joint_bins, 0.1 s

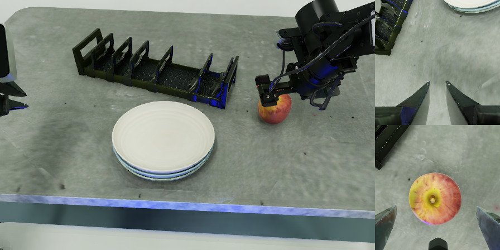R joints 20 87 51 -22 2 2, 347 -185 76, 47 13 -87, 29 -96 1, 88. L joints 8 39 38 -53 17 81, 209 281 157, 59 -21 -78, -80 -28 -53, 16. Camera -150 2 474, 71 2 -70, 5 -100 2

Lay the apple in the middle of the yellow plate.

128 132 128 132 128 128 255 128 128 128 128 128 128 50
